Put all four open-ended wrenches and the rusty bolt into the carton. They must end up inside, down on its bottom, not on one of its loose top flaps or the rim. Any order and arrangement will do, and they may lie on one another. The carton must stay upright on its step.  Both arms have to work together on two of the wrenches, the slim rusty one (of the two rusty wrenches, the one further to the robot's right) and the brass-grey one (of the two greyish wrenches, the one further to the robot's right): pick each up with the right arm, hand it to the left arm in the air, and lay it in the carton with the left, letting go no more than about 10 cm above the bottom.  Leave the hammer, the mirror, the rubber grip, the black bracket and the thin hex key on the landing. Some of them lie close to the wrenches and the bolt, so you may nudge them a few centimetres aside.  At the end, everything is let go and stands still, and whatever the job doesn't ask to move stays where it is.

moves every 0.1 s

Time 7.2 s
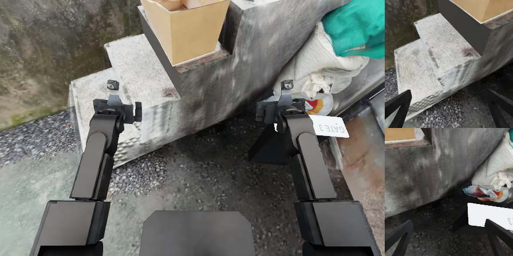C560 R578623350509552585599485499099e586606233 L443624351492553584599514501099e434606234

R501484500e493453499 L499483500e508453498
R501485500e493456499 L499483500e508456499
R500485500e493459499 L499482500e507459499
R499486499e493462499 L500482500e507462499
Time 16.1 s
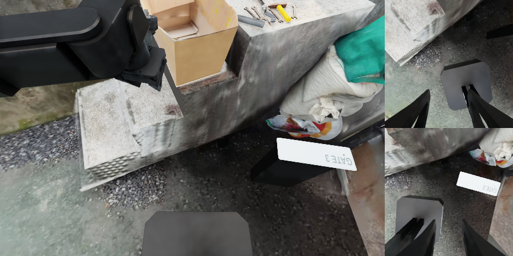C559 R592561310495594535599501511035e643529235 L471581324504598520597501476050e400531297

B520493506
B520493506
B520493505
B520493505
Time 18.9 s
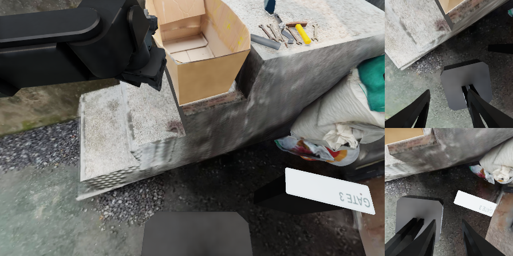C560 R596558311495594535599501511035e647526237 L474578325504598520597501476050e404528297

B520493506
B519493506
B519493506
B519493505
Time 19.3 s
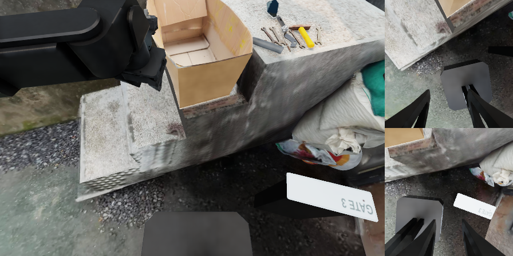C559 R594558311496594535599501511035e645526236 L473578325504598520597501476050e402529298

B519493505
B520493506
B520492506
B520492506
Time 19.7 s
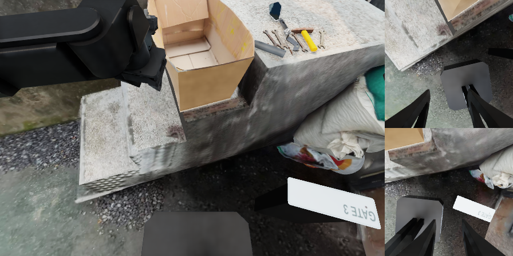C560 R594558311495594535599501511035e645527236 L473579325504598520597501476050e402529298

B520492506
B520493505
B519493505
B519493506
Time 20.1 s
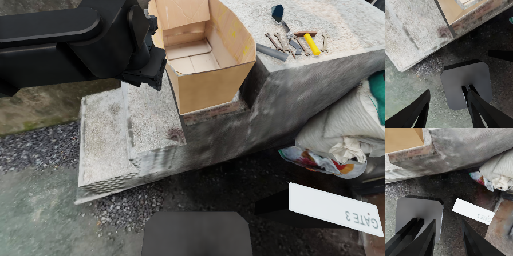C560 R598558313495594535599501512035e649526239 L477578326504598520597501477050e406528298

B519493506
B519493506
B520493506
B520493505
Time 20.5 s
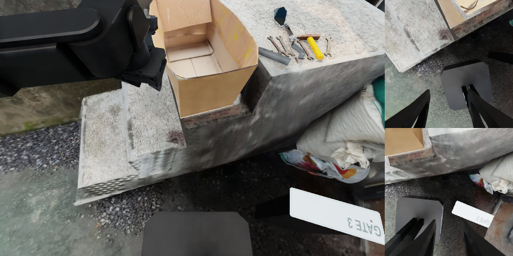C559 R597558314495594535599501513035e649526240 L476578325504598520597501478050e405528297

B520492506
B520492506
B519492506
B519493506
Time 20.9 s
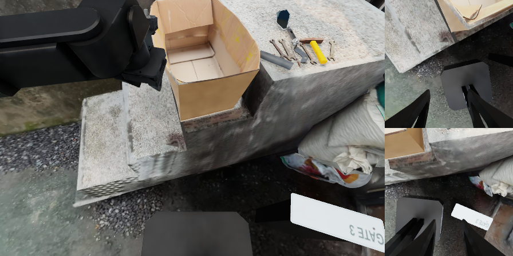C560 R596557317495594535599501512035e647526243 L474578329504598520597501477050e404528301

B519493505
B519493505
B520493506
B520493506
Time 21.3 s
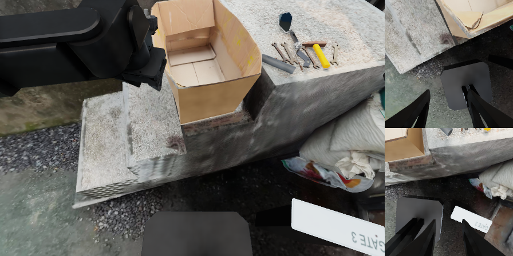C560 R595557310496594535599501510035e645526235 L474577325504598520597501475050e403528298

B520493506
B520492506
B519492505
B519492505
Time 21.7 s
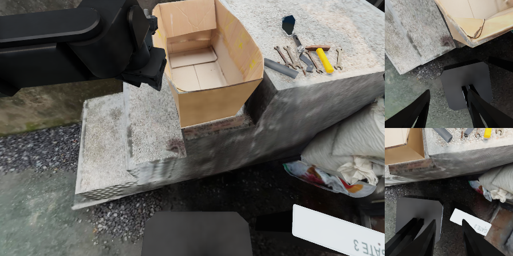C560 R595560312495594535599501511035e646528237 L474580325504598520597501476050e403530298

B519493505
B519493506
B520493506
B520493506
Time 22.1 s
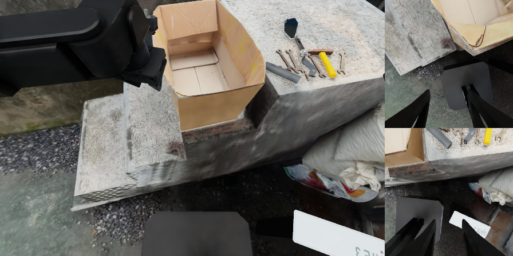C559 R600554312495594535599501511035e651523237 L479574326504598520597501476050e408525299

B520493506
B520492505
B519492505
B519492506
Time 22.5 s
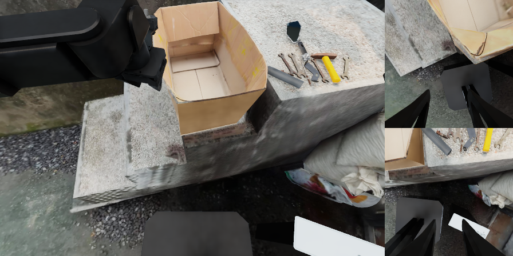C560 R594559313495594535599501512035e645528239 L472579325504598520597501477050e402530297

B519493506
B519493506
B519493506
B520493506
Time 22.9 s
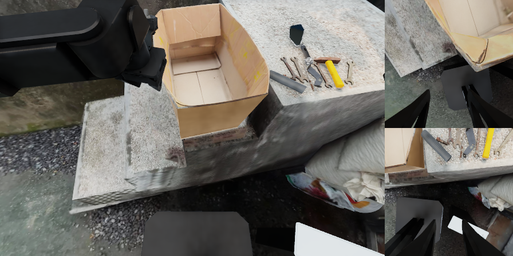C560 R597558312495594535599501512035e648526238 L475578325504598520597501477050e405529297

B520492506
B520492506
B520492505
B519493505
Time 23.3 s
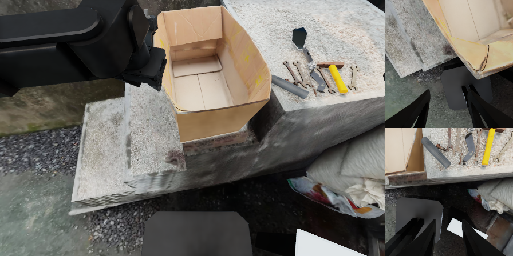C559 R595558312495594535599501511035e645527238 L474579326504598520597501476050e403529299

B519493505
B519493506
B519493506
B519493506
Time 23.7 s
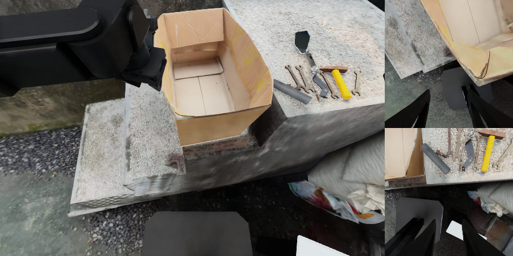C560 R595559311495594535599501511035e646527236 L474579324504598520597501476050e403529297

B519492506
B519492505
B520492505
B520493506
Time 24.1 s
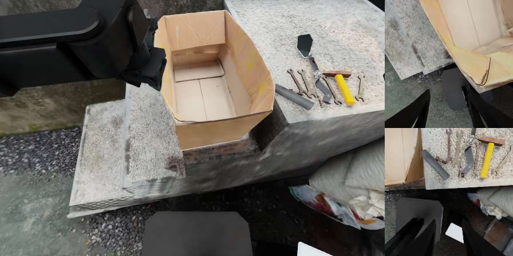C560 R595558312495594535599501512035e646526237 L474578325504598520597501476050e403528297

B520493506
B520493506
B519493506
B519493505
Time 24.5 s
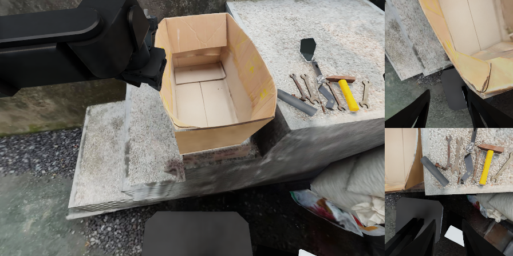C560 R596557312495594535599501511035e647526237 L474578325504598520597501476050e404528297

B519493505
B519493506
B519493506
B520493506
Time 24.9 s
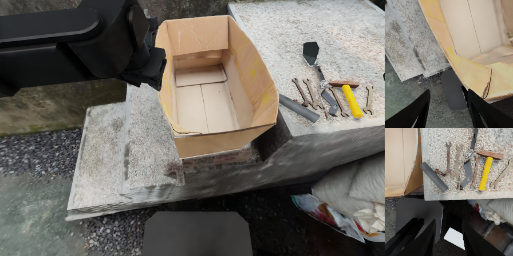C559 R596557313495594535599501511035e647525238 L475577327504598520597501476050e404528299

B520493506
B520493505
B520493505
B519493506
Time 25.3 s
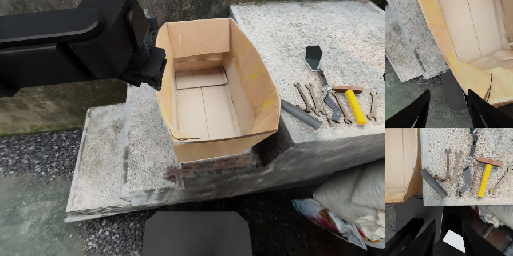C561 R590556311495594535599501513035e642524237 L469576323504598520597501478050e399526294

B519493506
B519493506
B515495504
B510496502
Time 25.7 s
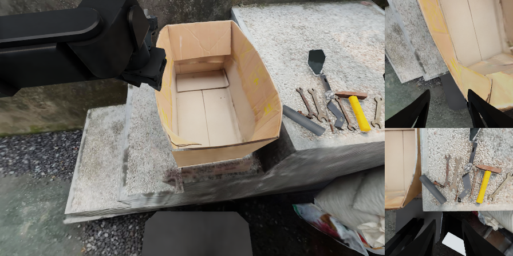C560 R597561315495594535599501511035e648530240 L476581328504598520597501476050e405532300

B506498501
hold
hold
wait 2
R507508505496502499488
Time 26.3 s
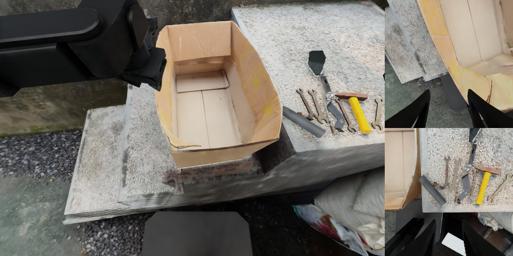C560 R596559312495594533599501512033e647527239 L475579326504598520597501476050e404529298

R513516511493504499488
R524526523489507500494
R530533530486509500500
R534540532484510500500
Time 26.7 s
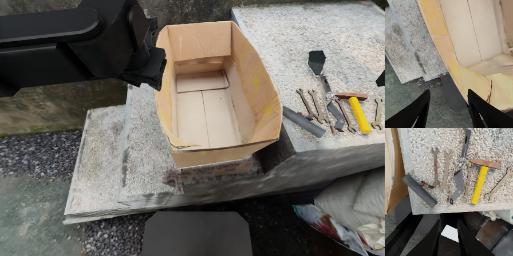C560 R604569319499598518600500506023e646526245 L475579326504598520597501476050e404529298

R534544532483510500500
R530546528486509500500
R527544525490507500500
R521543518495505500500e492505520
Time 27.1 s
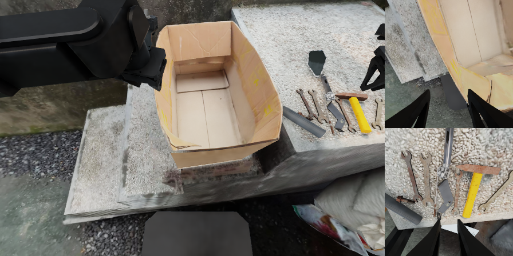C560 R614586329499600503600501498023e642528255 L475579326504598520597501476050e404529298

R517547512496504500500e493504517
R512537506497502499500
R507529509
R502524503
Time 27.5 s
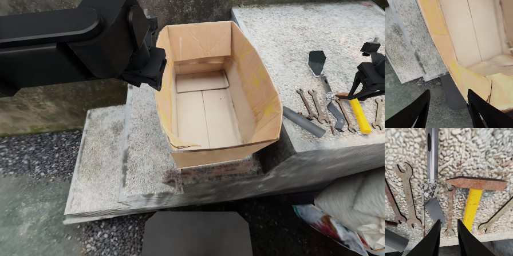C560 R618597332500600503600500497023e641530259 L475579326504598520597501476050e404529298

R501523499497501500500
R499512500e497498507
R499506501e498496506
R501500503
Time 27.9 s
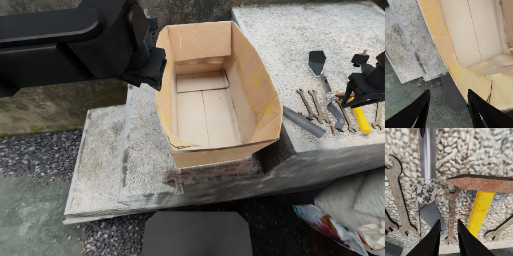C560 R617604330500600499600500497023e640531261 L475579326504598520597501476050e404529298

R502497505
R502497505
R502498505
R502498505
R502497505
R502497505
R502498505
R502498505
R502497505
R502498505
R502498505
R502497505
R502498505
R502497505
R502498505
R502497505
R502497505
R502498505
R502497505
R502498505
R502497505
R502498504
R501497505
R502497504
R502498504
R502497505
R501497505
R502498505
R502497505
R502497505
R502497505
R502498504
R502498505
R501498504
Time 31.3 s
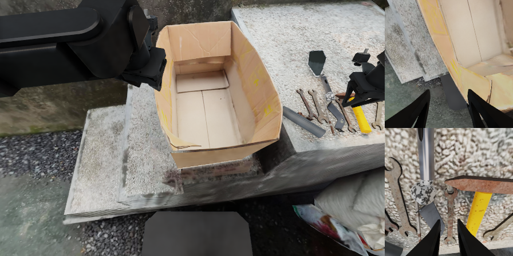C560 R618604331500600499600500496023e640531261 L475579326504598520597501476050e404529298

R500498504
R500498504
R500498504
R500498503
R500498503
R500498503
R500498503
R500498503
R500499503
R500499502
R499500502
R499500502
R499500501
R499499501
hold
R499499501
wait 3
R504492503500502500500
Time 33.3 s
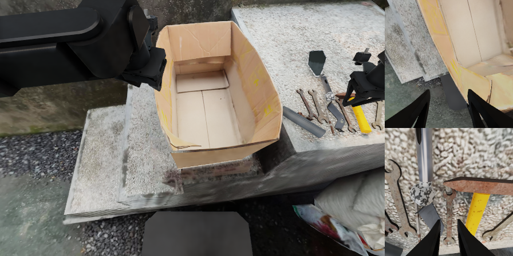C560 R618603331500600499600500496023e640530261 L475579326504598520597501476050e404529298

R510484505500503500500
R522483509501506500500
R531487511501509500500
R533499509500510500500
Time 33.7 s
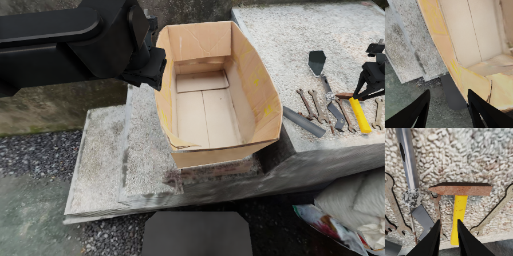C560 R626599335501600500599499489023e640529261 L475579326504598520597501476050e404529298

R531508508501509500500e498495506
R517513504500505501500e497496507
R509514500
R501512498
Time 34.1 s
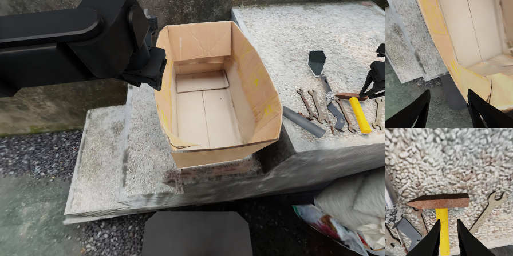C560 R632602338500600502599500483023e639528263 L475579326504598520597501476050e404529298

R499508497
R500505496
R500505495
R500505495
R500505495
R500505495
R500505495
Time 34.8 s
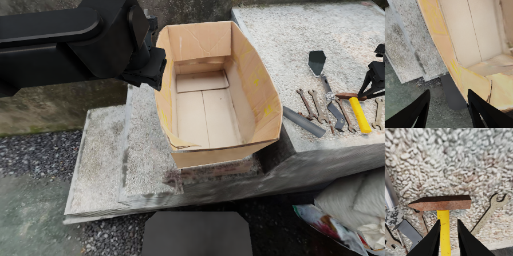C560 R632602338500600501599500483023e639528263 L475579326504598520597501476050e404529298

R501504496
R501503497
R501501498
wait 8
R499492495
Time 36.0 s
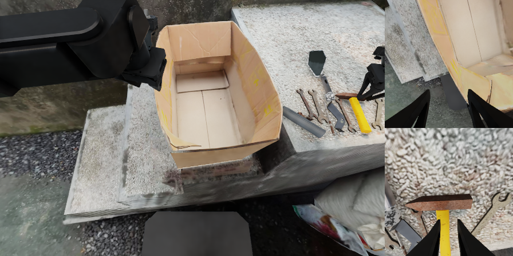C560 R632603337500600500598500483023e639528263 L475579326504598520597501476050e404529298

R498484490500499500500
R496482481501496500500
R494484477501495500500
R491495477501494500500
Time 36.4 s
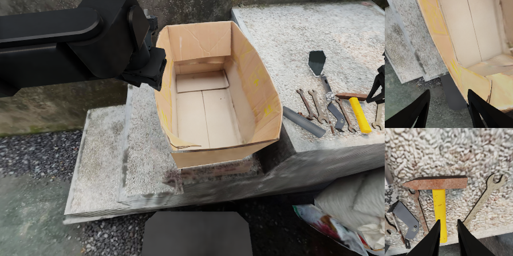C560 R632599330501600500599499485023e642525257 L475579326504598520597501476050e404529298

R489506480501494501500
R491512485499496501500
R495511493
R497504499
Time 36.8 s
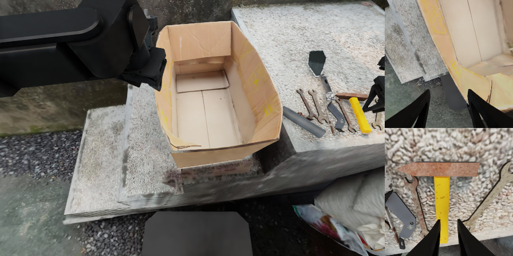C560 R630603325500600500599500489023e643525254 L475579326504598520597501476050e404529298

R498501499e500495502
R498499500e500494502
R500495503
R499493504
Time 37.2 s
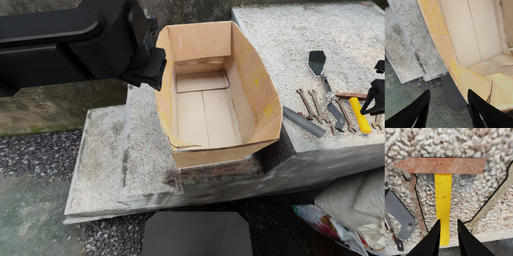C560 R629605324500600499599500489023e643524255 L475579326504598520597501476050e404529298

R499495503
R499495503
R499494503
R499494503
R499495503
R499495503
R499495503
R499494503
R495488507
R490482510501498500500
R481482517502496500500
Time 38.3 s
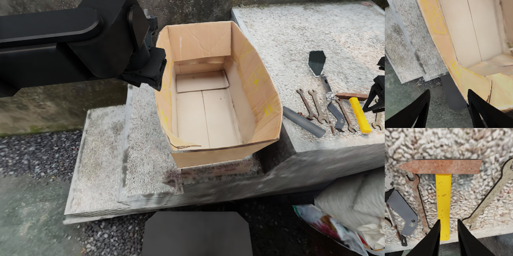C560 R629602325500600498599500488023e643524256 L475579326504598520597501476050e404529298

R472486521503495500500
R469498522502494500500
R473505519502494500500
R485509511501497500500
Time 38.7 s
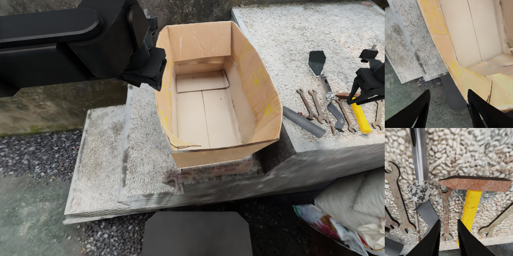C560 R619602332499600500600501494023e640526261 L475579326504598520597501476050e404529298

R496511505
R502508501e498498505
R502506500e498497504
hold
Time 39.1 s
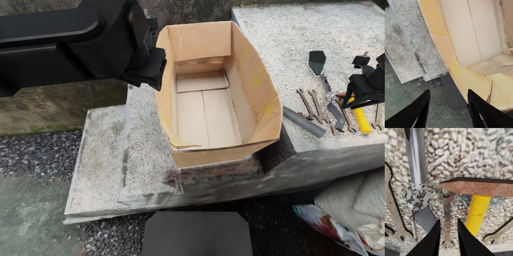C560 R619606331500600498600500494023e639526263 L475579326504598520597501476050e404529298

R499494507
R499495506
R499496505
R499496505
R499496505
R499496505
R499496505
R499496505
R499496505
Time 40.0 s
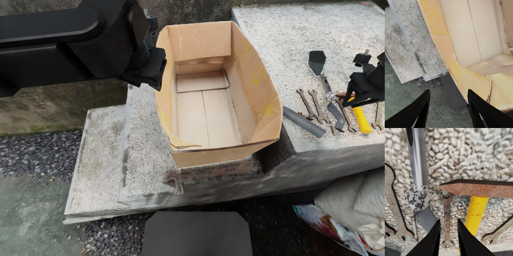C560 R619605332500600499600500494023e639526263 L475579326504598520597501476050e404529298

R499497504
R500498502
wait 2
R500503501
R501507502
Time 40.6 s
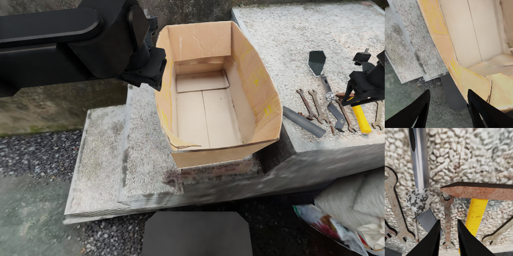C560 R619605333500600500600500494023e639526264 L475579326504598520597501476050e404529298

R501507501
R501507499
R501509497
R500508497
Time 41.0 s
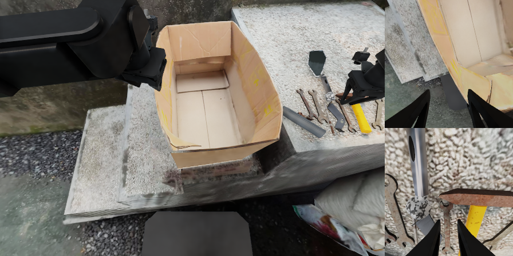C560 R619606334500600502600500494023e638527265 L475579326504598520597501476050e404529298

R499510495
R499511496
R500513495
R500511495
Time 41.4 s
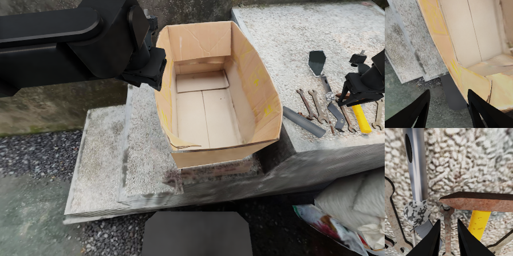C560 R619608335500600502600501494023e638528265 L475579326504598520597501476050e404529298

R500508495
R500506495
R500506495
R500506495
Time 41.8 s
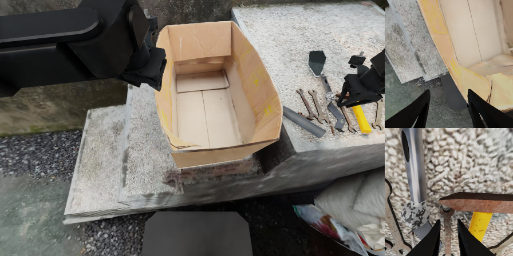C560 R619609334500600501600500494023e638528265 L475579326504598520597501476050e404529298

R500505496
R500502497
R500502498
R500502498
R500502498
R500502498
R500502498
R500502498
R500502498
R500502498
R500502498
R500503498
R500504498
R500504498
R500504498
R500504498
R500504498
R500504497
R500504497
R500504498
R500504497
R500504497
R500504498
R500504497
R500504497
R500504498
R500504498
R500504497
R500502498499500500477
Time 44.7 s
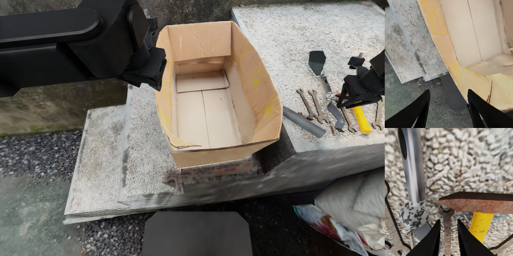C560 R620610334500600501600500493017e638528265 L475579326504598520597501476050e404529298

R500500499499500500477
R496500499500499500490
R496500499500499500494
R496501498499499500494
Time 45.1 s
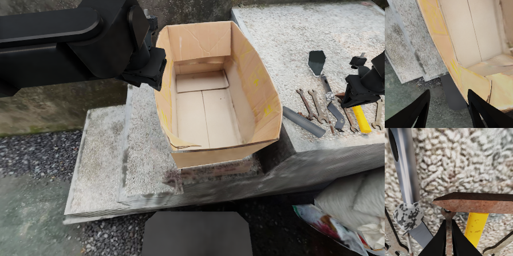C560 R620609334500600501600500493007e638528265 L475579326504598520597501476050e404529298

R496501498499499500494
R496501499
R496500499
R496500499
R495500499
R496500499
R495500499
R495500499
R495500499
R496500499
R496500499
R497500499
R495492499
R494484499500499501494
R487471502503500506494
R484459506505503509494 Le500486502
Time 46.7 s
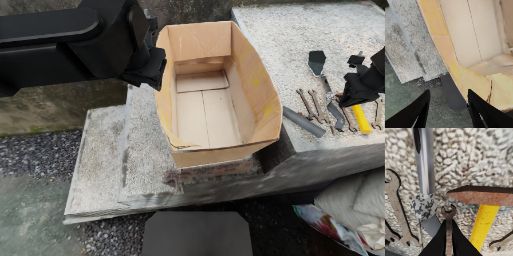C560 R616606333495600499600504493007e638527265 L475579325505598518597500477050e404528298

R475452509507506513494 Le501482502
R465452512509507517494 L497495502
R451461510509506520494 L499495501
R445468508509507520494 L499500498
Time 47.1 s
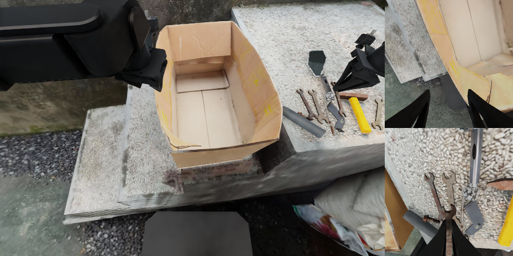C560 R601591337471595509594530481007e640526263 L475579325505598519597500477050e405525299

R441476506509507520494 Le500485501
R435485503508506521494 Le501482501
R431487502507505521494 L510492504501502498500
R430485503508505521494 L525493504499504493500
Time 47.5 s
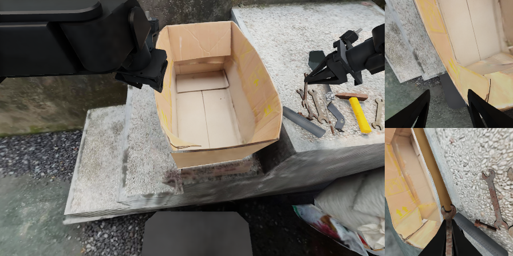C560 R576587340447582524577558474007e638533263 L476579325507598518597498475050e406522300

R432483504509505521494e488550501 L544491506497506488500
R433483502508505522494e483562500 L559492507495507485500
R434485502508506523494 L568490509495508483500e534520518
R441483500507505520494 L570489510495508482500e536521517
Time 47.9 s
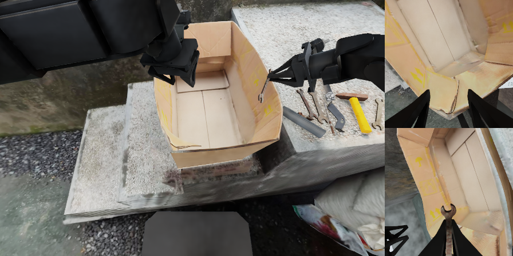C560 R551584341430561537555579473007e631554264 L499575326529595510590477464050e414529304

R457480503507505515494e474548500 L568490513496507483500
R464484501505503513494e471549498 L567494510493507483500
R479489500503502509494 L558503508494505487500
R495491500502501503494 L550508508496503490500
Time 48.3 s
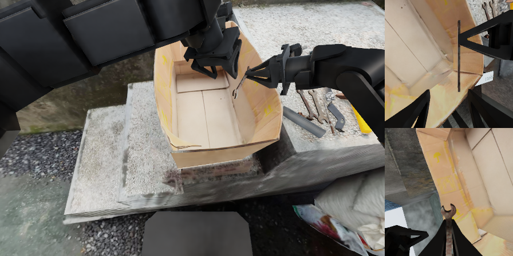C560 R537582341423549541541587473007e622570264 L523574329548588501579457456050e428538309

R508489504504502499494e495509496 L537518504496501494500
R508490503503501499494e493513495 L529523502497500496500
R500490500502501503494 L520522501
R498493499 L515520501
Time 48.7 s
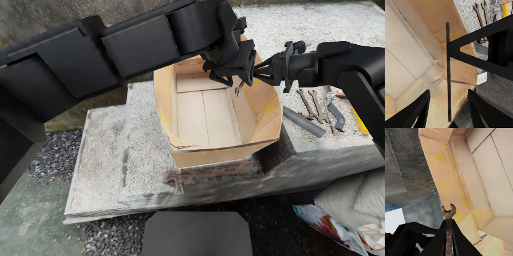C560 R538581342423549542541587474007e620573263 L532581330553585498576451457050e435545309

R503492501 L510512501
R504492502e496505498 L506507500
R503492502e496505498 L504503500
R500492500 L504502500
